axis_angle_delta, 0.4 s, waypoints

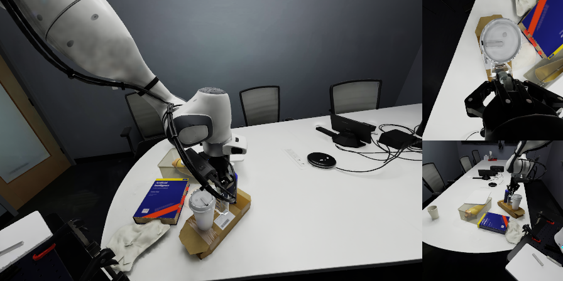R 556 -241 181, 6 7 -100, 40 91 8, 30. Camera 205 -480 590, 72 52 -46, 54 -84 -11

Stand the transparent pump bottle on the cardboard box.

position: 0.0 0.2 -0.1; rotation: 0.77 0.30 0.57 0.6; gripper: 5.0
